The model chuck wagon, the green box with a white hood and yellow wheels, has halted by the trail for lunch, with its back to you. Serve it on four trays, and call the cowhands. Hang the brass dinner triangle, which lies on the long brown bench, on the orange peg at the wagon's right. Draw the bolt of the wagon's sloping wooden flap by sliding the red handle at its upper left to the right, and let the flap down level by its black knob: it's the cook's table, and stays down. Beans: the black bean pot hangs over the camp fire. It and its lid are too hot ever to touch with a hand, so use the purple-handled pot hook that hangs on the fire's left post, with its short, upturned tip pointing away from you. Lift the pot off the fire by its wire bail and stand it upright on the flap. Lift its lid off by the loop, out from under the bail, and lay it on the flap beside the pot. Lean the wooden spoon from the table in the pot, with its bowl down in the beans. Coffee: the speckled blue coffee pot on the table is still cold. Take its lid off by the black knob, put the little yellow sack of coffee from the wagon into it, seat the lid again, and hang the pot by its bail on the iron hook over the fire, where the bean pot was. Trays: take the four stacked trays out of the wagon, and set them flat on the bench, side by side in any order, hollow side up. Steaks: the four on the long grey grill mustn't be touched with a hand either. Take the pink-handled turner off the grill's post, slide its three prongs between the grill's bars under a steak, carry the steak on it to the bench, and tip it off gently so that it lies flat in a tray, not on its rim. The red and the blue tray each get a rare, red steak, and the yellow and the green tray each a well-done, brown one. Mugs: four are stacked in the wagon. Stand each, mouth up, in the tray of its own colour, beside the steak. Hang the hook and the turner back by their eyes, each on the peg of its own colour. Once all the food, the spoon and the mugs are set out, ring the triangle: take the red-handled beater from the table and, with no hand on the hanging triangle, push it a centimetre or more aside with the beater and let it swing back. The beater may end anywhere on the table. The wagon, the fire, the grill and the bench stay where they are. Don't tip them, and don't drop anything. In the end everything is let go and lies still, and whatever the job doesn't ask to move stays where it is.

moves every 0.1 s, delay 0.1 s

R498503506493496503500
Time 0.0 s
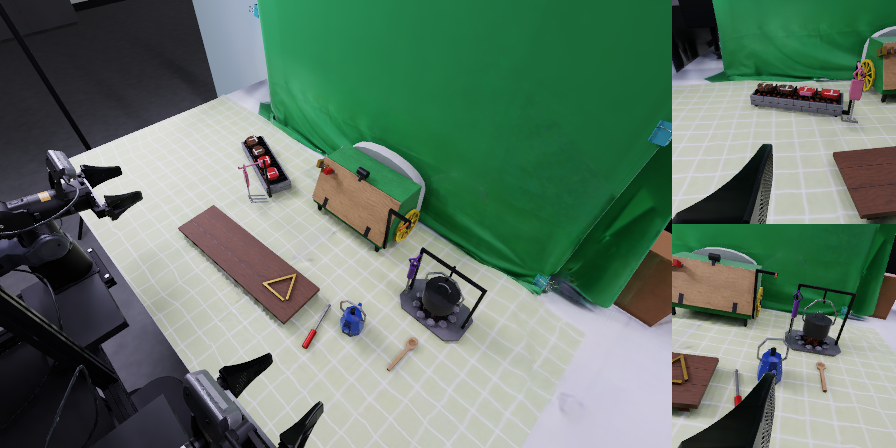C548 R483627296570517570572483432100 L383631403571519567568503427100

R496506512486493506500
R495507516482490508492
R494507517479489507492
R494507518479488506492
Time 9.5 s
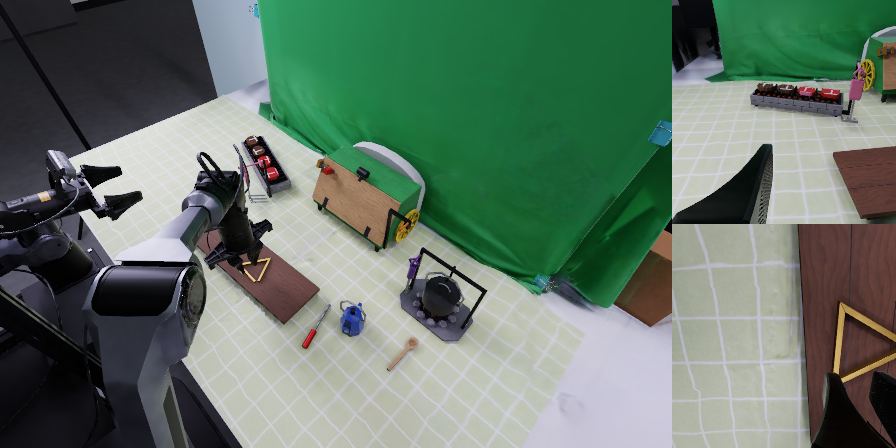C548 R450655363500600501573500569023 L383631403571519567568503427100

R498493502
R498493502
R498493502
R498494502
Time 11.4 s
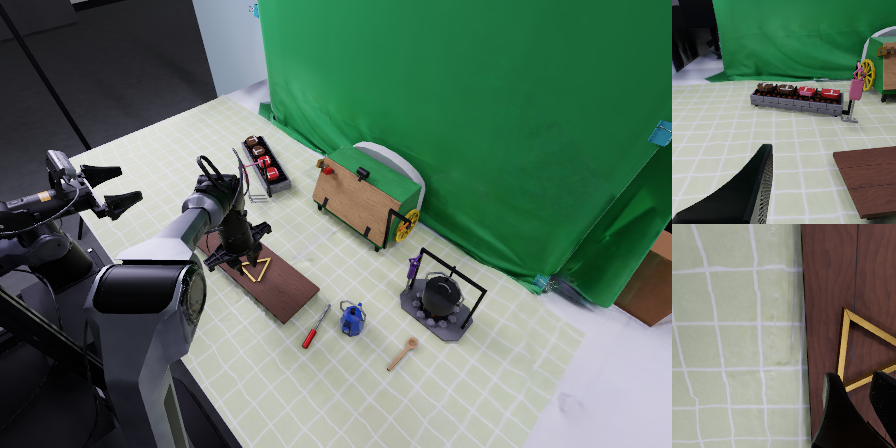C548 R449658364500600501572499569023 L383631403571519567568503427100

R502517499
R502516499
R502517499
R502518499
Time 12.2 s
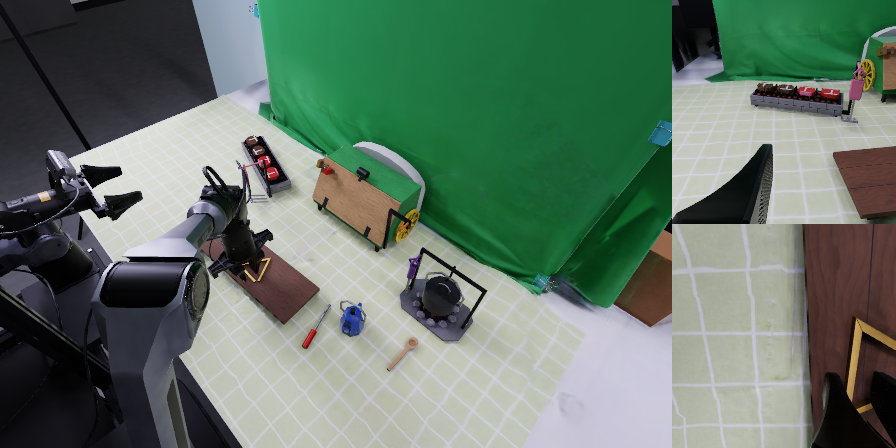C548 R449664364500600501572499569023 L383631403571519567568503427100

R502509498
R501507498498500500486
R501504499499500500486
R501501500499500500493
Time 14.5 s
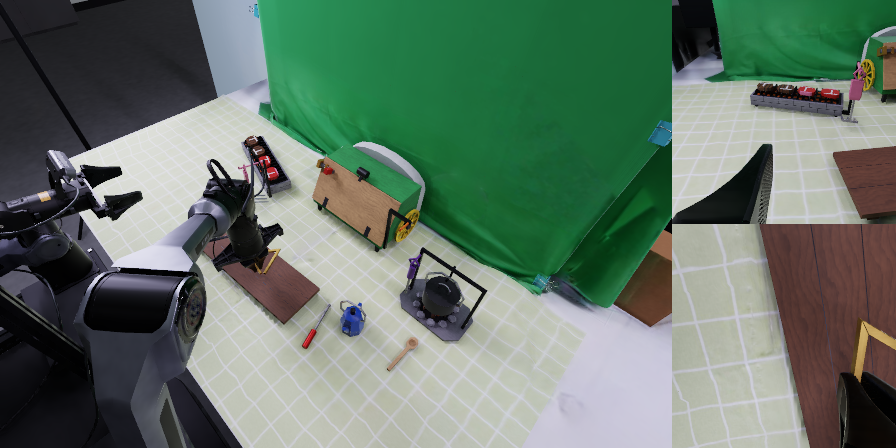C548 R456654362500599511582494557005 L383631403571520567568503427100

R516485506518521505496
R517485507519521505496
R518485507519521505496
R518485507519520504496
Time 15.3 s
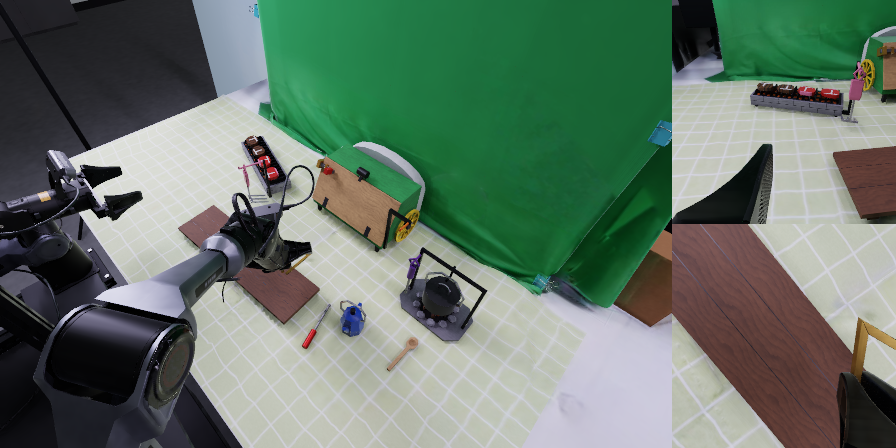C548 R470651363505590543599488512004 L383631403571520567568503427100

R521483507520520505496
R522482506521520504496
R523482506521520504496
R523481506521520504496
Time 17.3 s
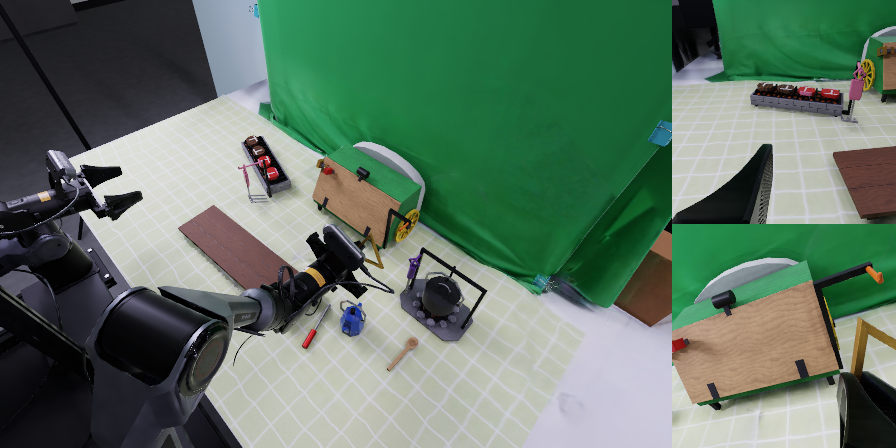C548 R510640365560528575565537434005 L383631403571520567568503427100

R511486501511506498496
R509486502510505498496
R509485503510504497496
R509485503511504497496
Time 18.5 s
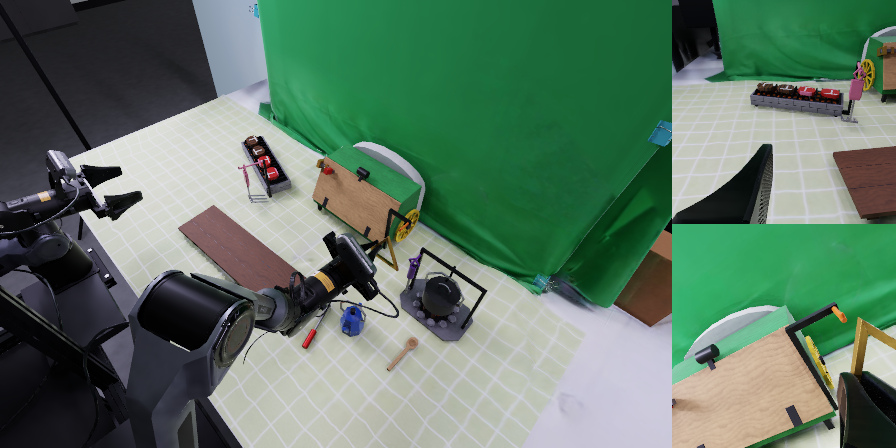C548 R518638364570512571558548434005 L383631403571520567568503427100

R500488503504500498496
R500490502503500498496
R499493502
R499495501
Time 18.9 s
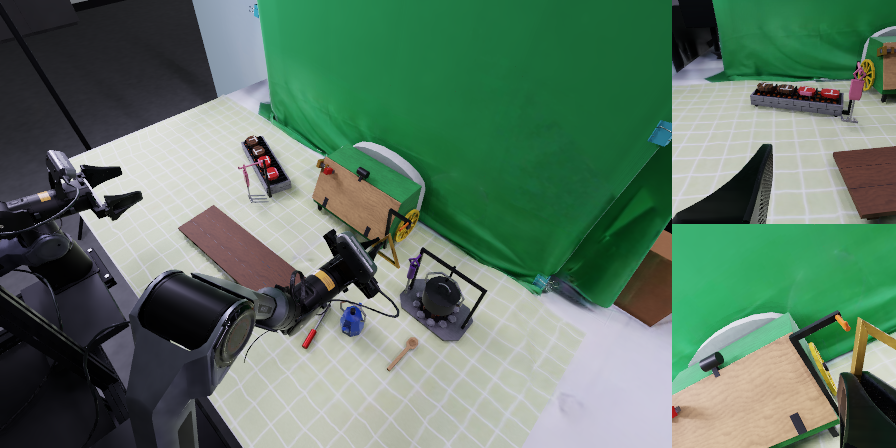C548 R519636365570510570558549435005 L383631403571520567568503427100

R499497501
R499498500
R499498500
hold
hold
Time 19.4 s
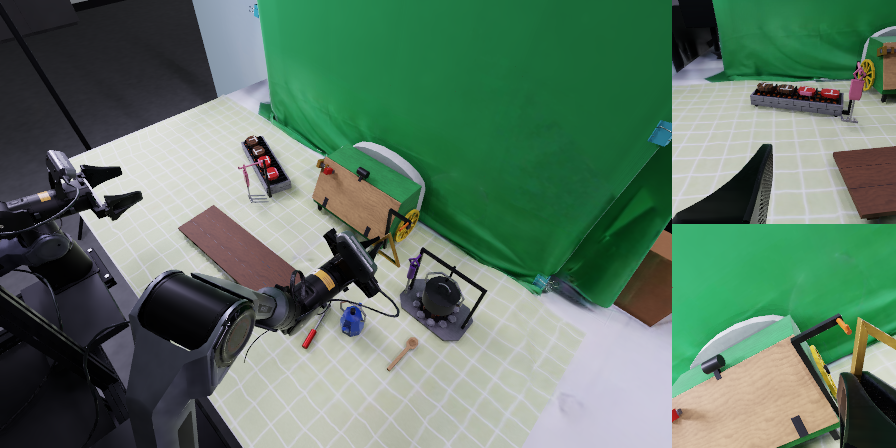C548 R519635365570509570559549436005 L383631403571520567568503427100

hold
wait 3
R507501509501500500496
R514502517501501499496
R512503516
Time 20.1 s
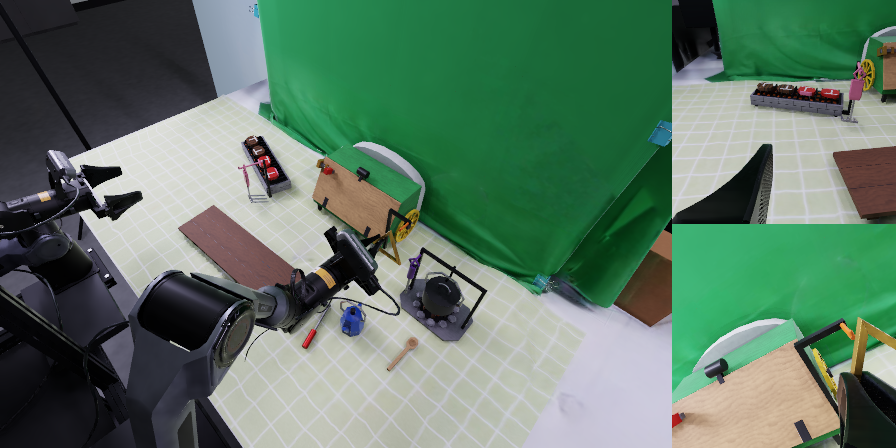C548 R520634366570507571559550436005 L383631403571520567568503427100

R513507514
R514509512
R514509510
R512510509
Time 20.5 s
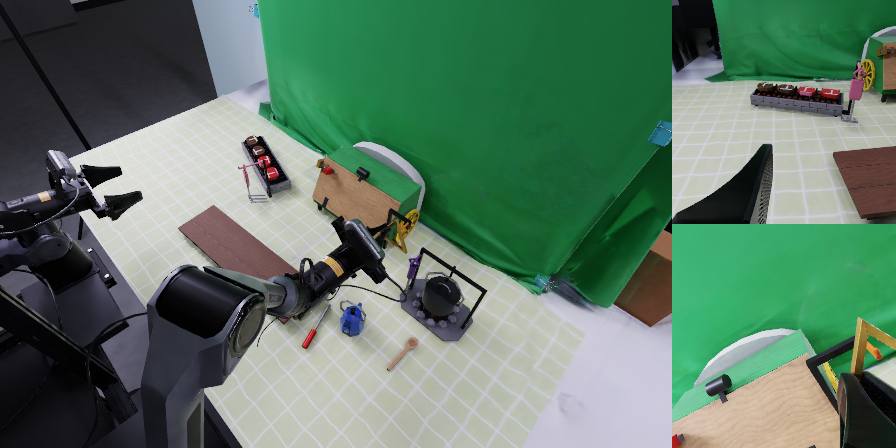C548 R523633371571504570559551437005 L383631403571520567568503427100

R511510508
R509510508
R508510507
R505512505
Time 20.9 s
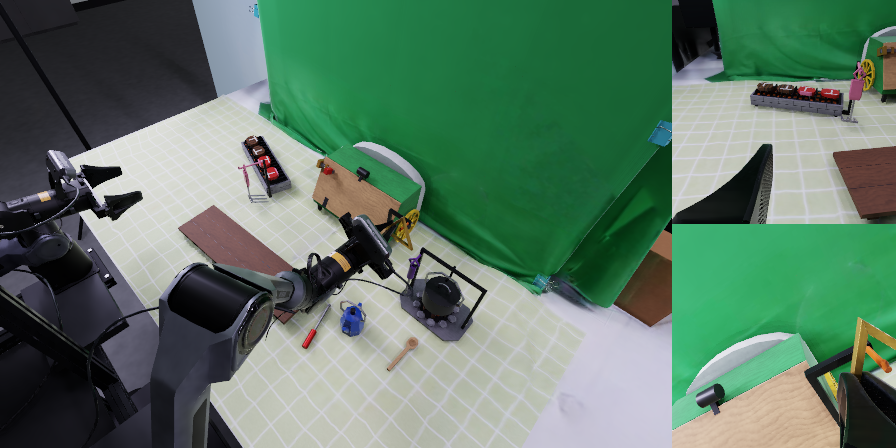C548 R526634374571505570558551437005 L383631403571520567568503427100

R504515503
R503517502498499500496
R503513501
R502508501
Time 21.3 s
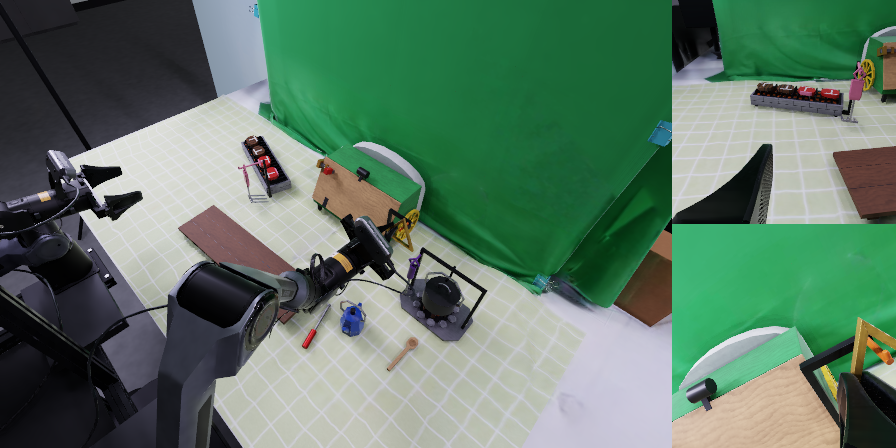C548 R527637375571506570558550436005 L383631403571520567568503427100

R502505500
R502504500
R502505500
R502505500
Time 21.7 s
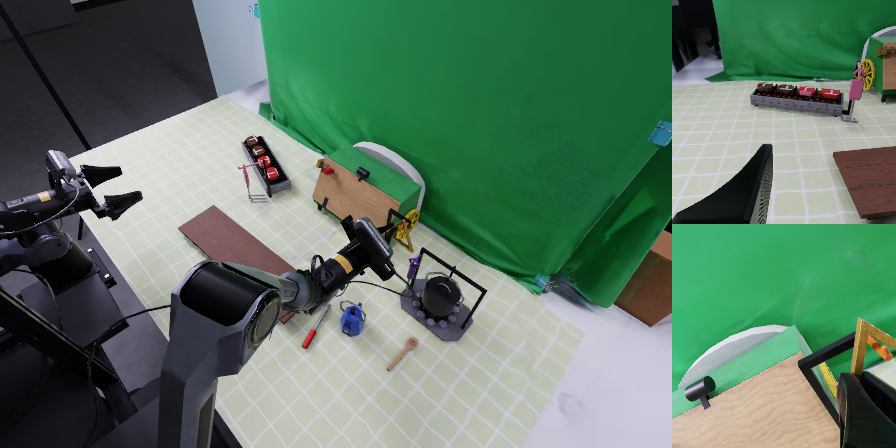C548 R527637375571506570559550437005 L383631403571520567568503427100

R502504500
R501502500
hold
hold
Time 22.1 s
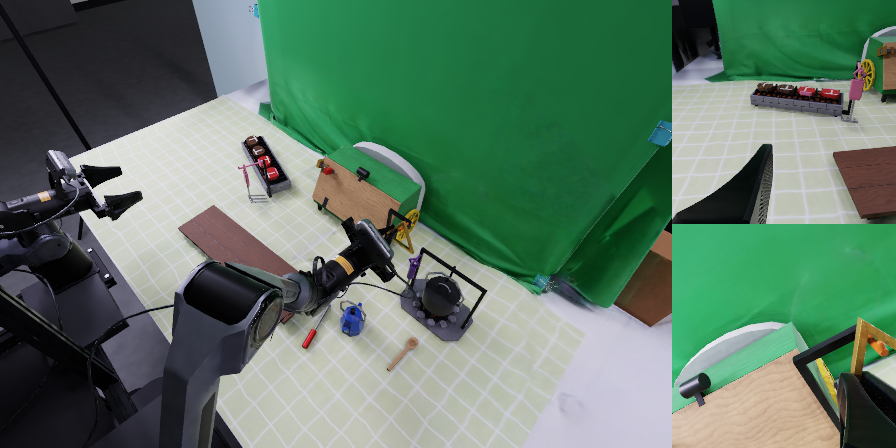C548 R528638375571506570559550436005 L383631403571520567568503427100

hold
R500500500500500500516
R500500500500500500516
R500500500500500500511
hold
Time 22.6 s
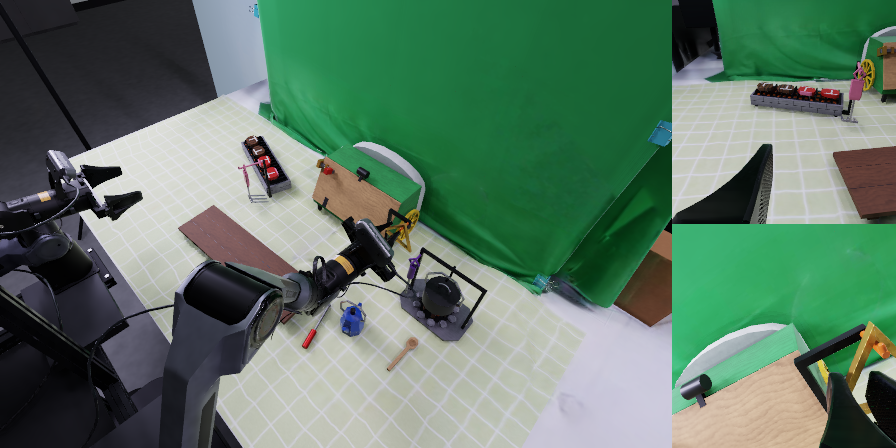C548 R528638375571506570559550437019 L383631403571520567568503427100

hold
hold
R491501491
R481501482
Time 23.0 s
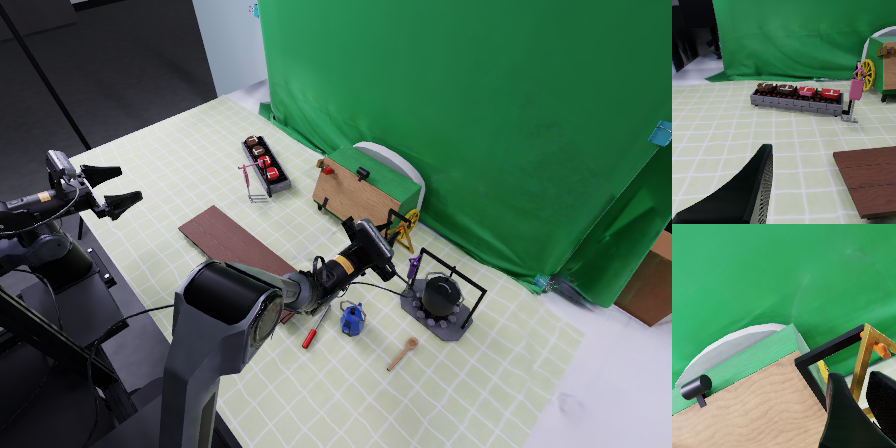C548 R528638375571506570559550437019 L383631403571520567568503427100

R472499483498500499500
R467496488497500497500
R465495505493500494500
R466495518489500491500
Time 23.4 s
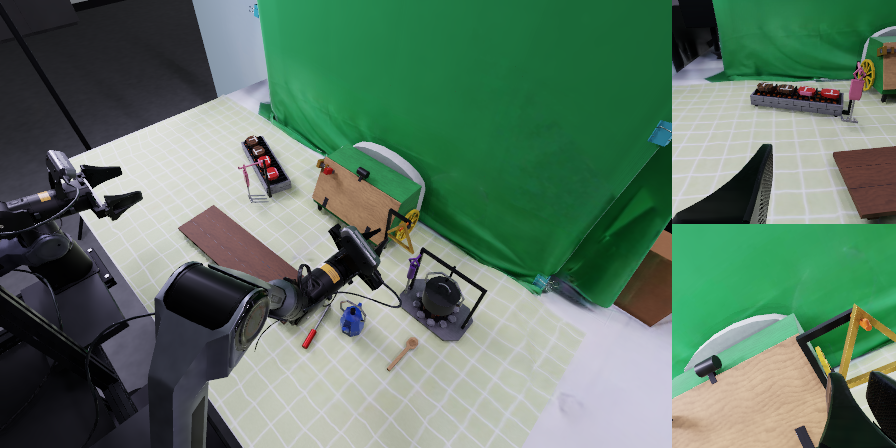C548 R520638371571506570560547435019 L383631403571520567568503427100

R471496521489500491500
R473496527488500492500
R474499530488501493500
R472502534486501493500
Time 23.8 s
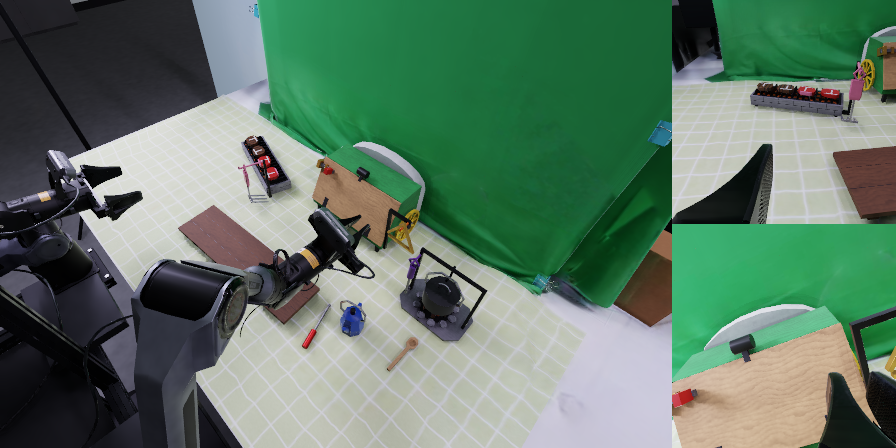C548 R511635378571506570564534431019 L383631403571520567568503427100

R479505523489500496500
R479506523489500497500
R477505527489499497500
R474504533488499496500
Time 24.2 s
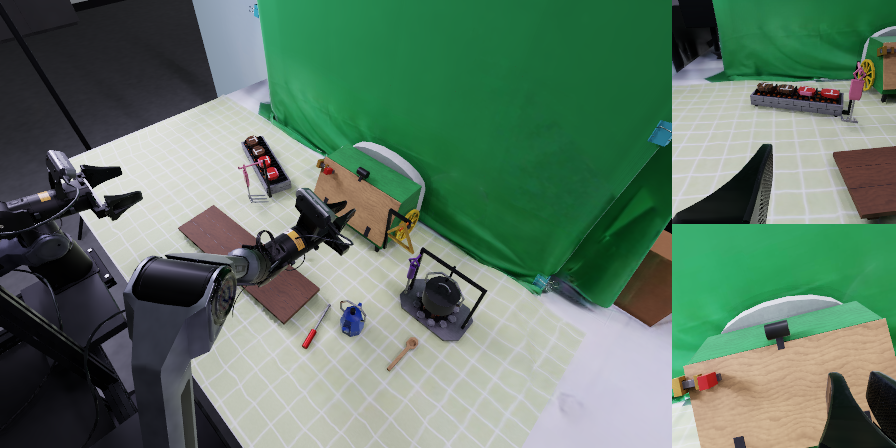C548 R504634387572508569566522428019 L383631403571520567568503427100

R478505524490499497500
R477505524490498498500
R475505528490498498500
R473504531490498499500
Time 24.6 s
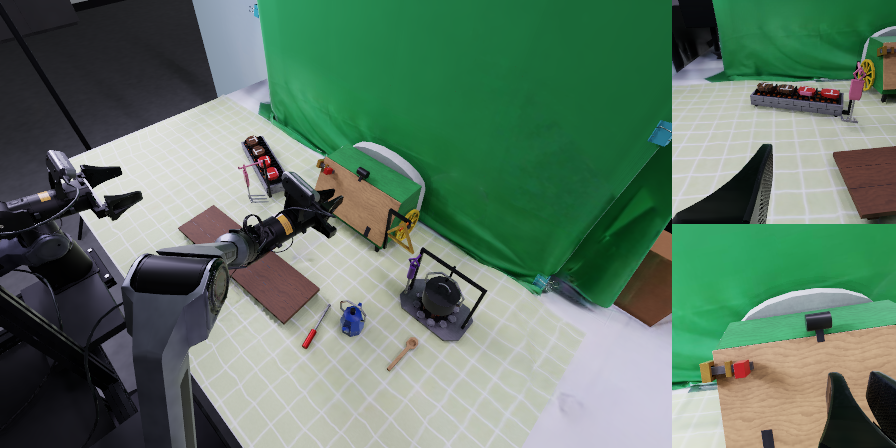C548 R498634397572511568567512427019 L383631403571520567568503427100

R476505524491498499500
R478505521492497500500
R481505519493497500500
R482504518494496501500
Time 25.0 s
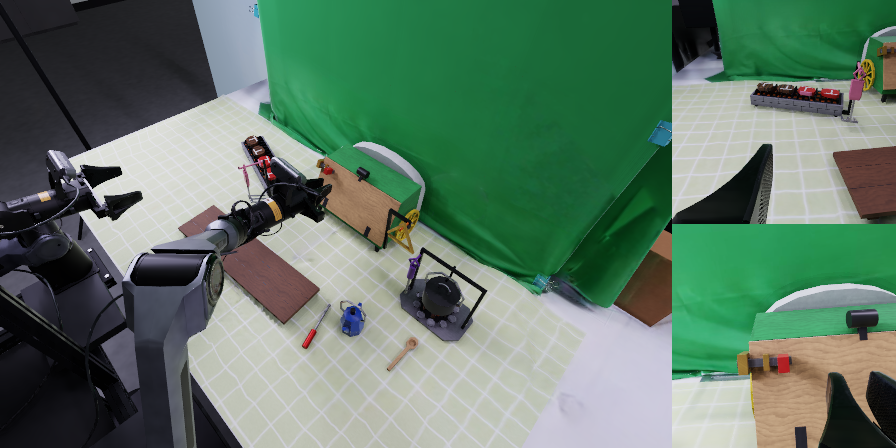C548 R492634405572515568568505427019 L383631403571520567568503427100

R484504516495497501500
R484505514496497501500
R485505512496497501500
R486505510496497501500
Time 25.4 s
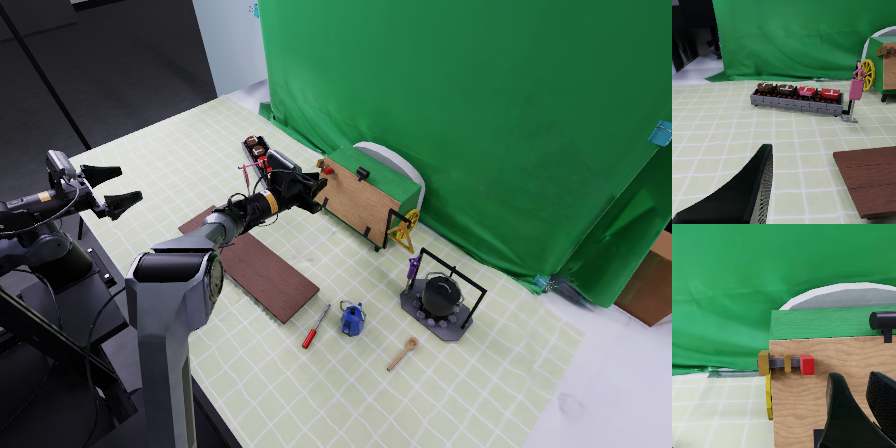C548 R489634409571517568569503427019 L383631403571520567568503427100

R487504510496497501500
R487504510497497501500
R487504510497496501500
R488504507497497501500
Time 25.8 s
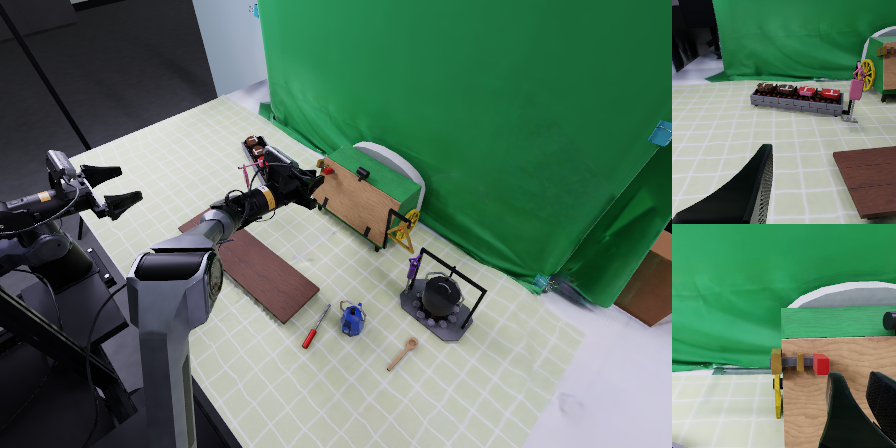C548 R488634412571519568569501428019 L383631403571520567568503427100

R490504505498497501500
R491504504498497501500
R492504503499497501500
R492504503499497501500
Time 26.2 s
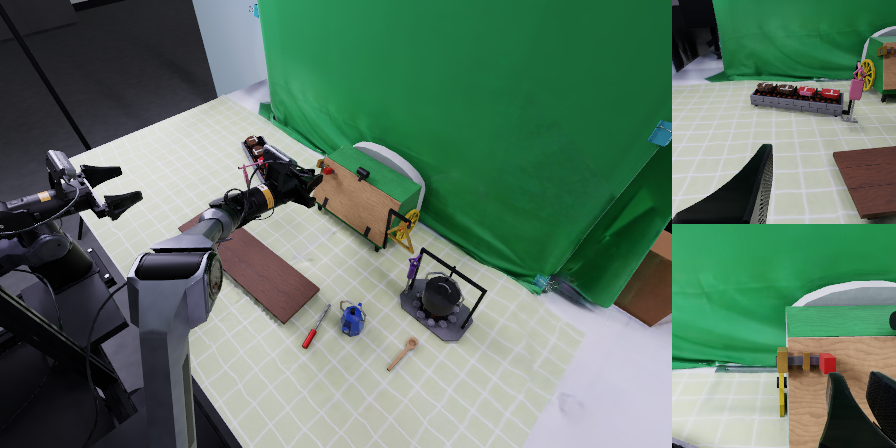C548 R487634412571519568569500428019 L383631403571520567568503427100

R492504503
R493503503
R494503502
R497502501
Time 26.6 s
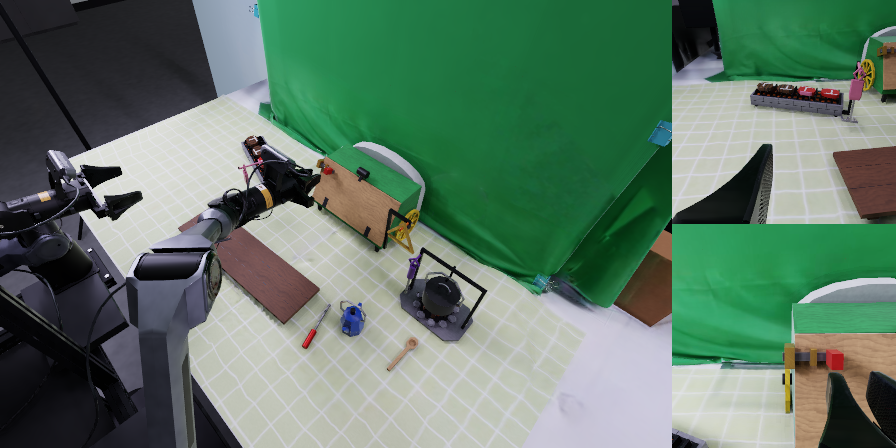C548 R485634413569520569571501429019 L383631403571520567568503427100

hold
hold
hold
R509502507
R517504514
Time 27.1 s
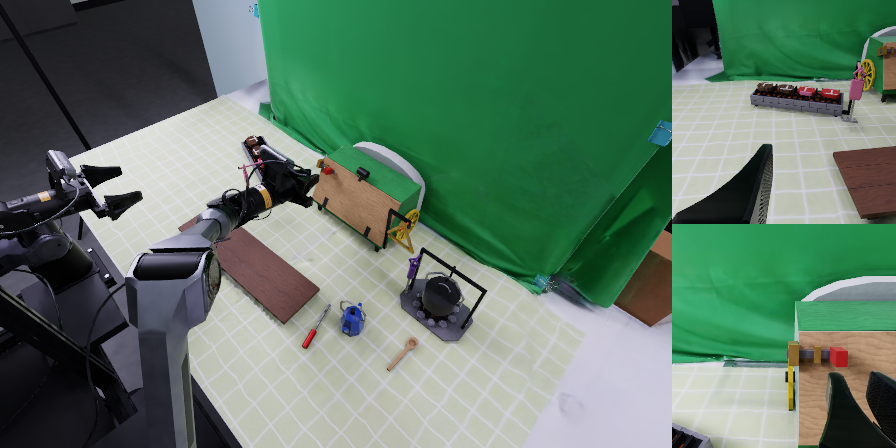C548 R485635414568520570571501430019 L383631403571520567568503427100

R515503513
R520502511
R521500511
R520499512
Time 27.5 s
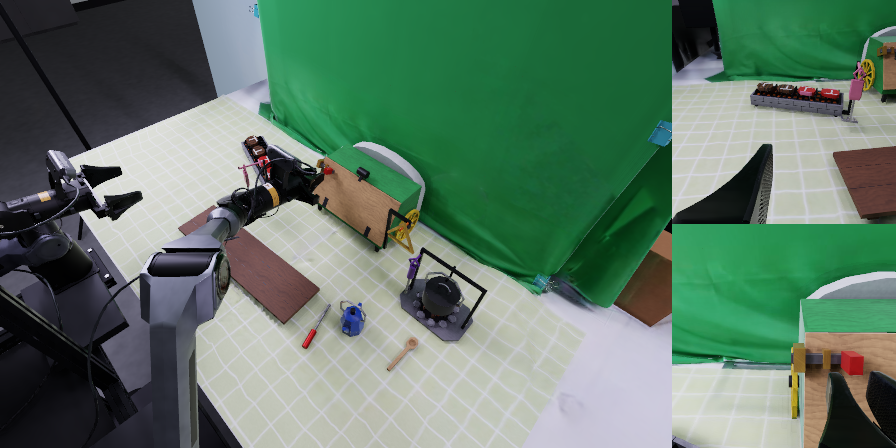C548 R488637418568521571572500431019 L383631403571520567568503427100

R516499507
R515499500
R519499494
R521499492500503500500
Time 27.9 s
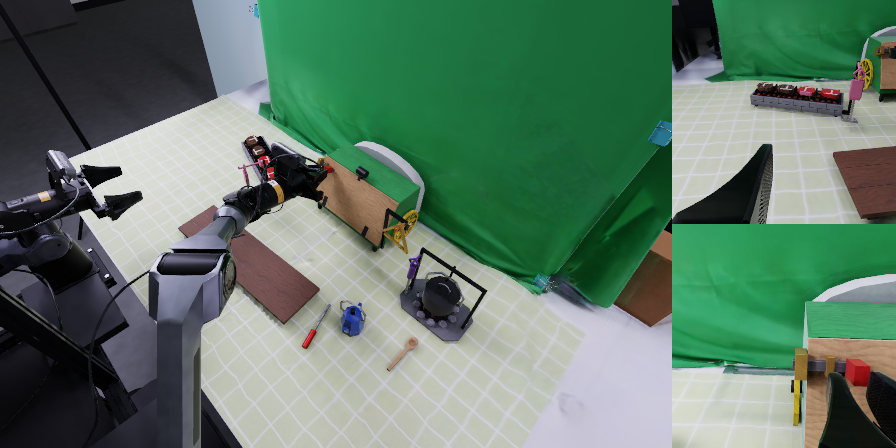C548 R489637421567521572573500432019 L383631403571520567568503427100

R523499491500503500500
R525499489500504500500
R526499488500504500500
R526499488500504500500
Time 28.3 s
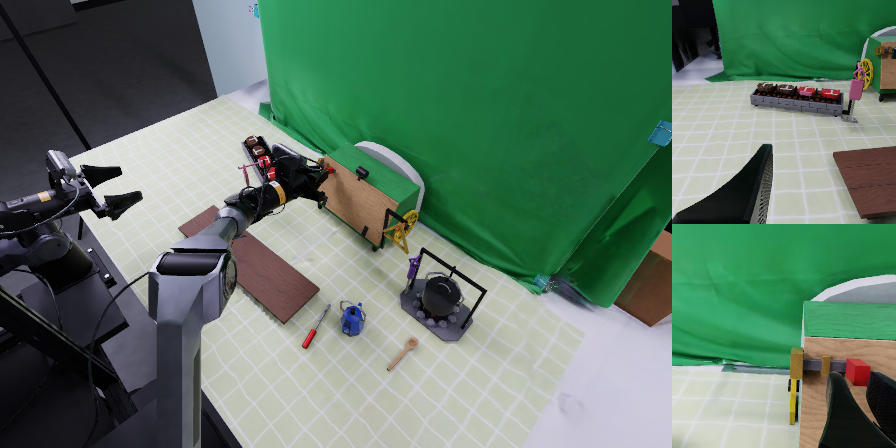C548 R490637420566521572574499433019 L383631403571520567568503427100

R524499489501504501500
R523498491501504501500
R522498493501504501500
R521498493500504500500
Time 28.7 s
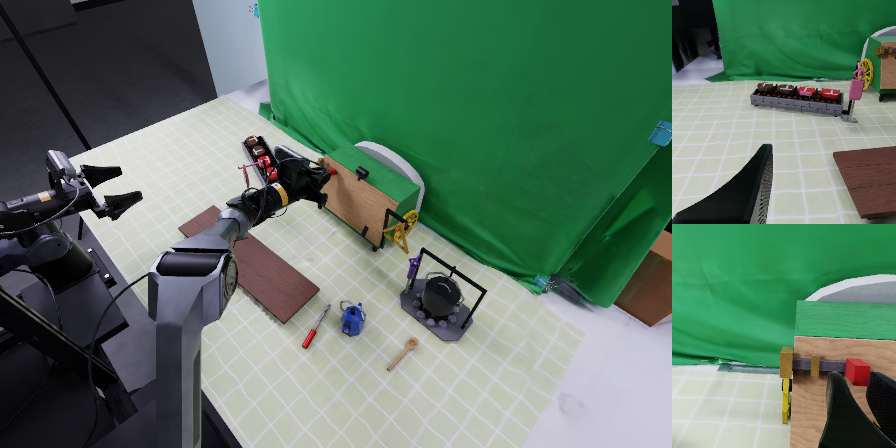C548 R491637419566521572574499433019 L383631403571520567568503427100

R521498493500504500500
R521499493500504500500
R521498493501504501500
R521498493501504501500
R517498494501505500507
R513498494500506500507
R511497494500507500500
R509497494501507500505
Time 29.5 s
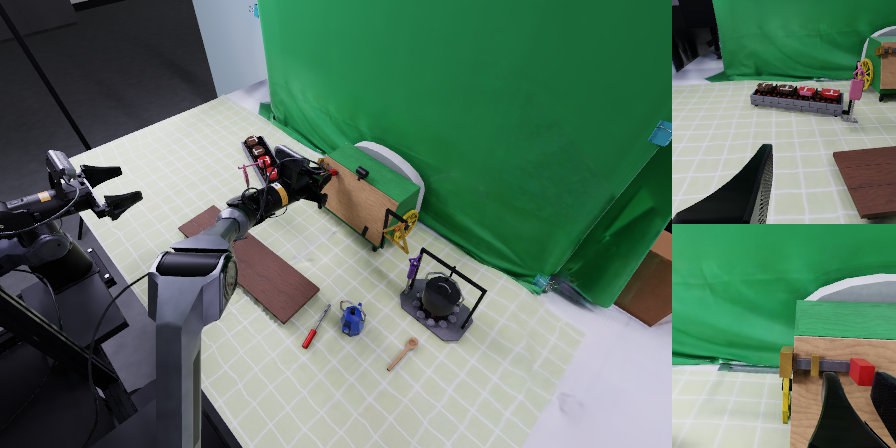C548 R492637418566521572573500432025 L383631403571520567568503427100

R505497495501507500500
R500496497501505500500
R499494498501504500500
R498495499
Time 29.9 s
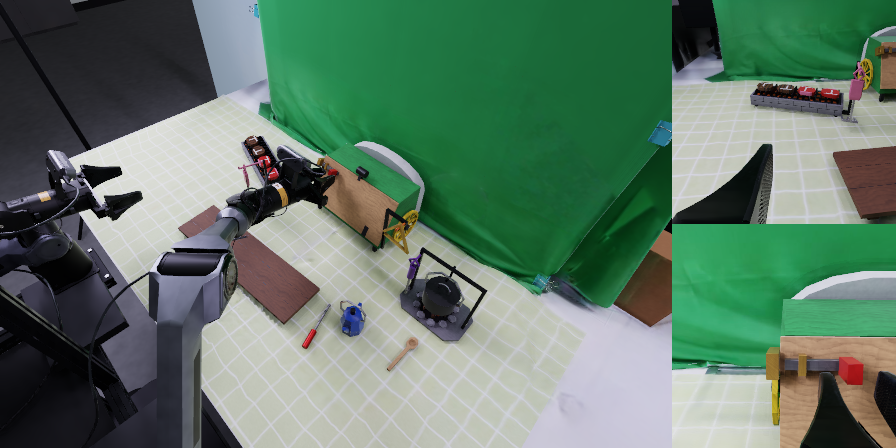C548 R493638417570522568569500428030 L383631403571520567568503427100

R500495499
R502496499
R503496499
R503495498
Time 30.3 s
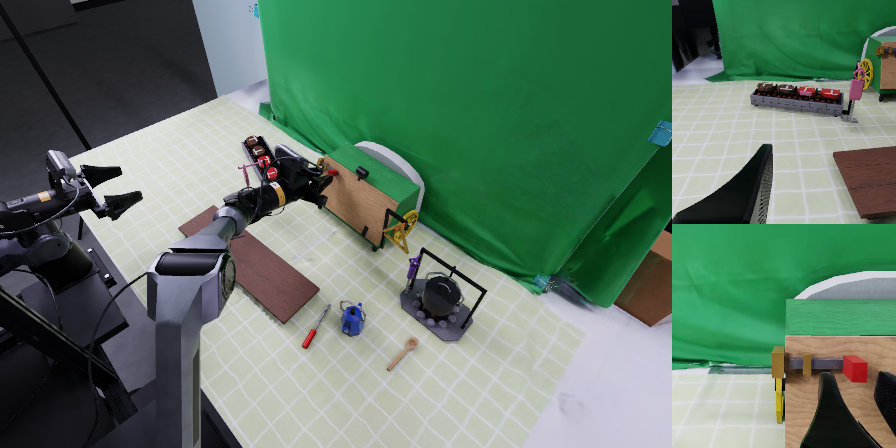C548 R492638417570522568569500428030 L383631403571520567568503427100

R503495498
R502496499
R501496499
R501498500
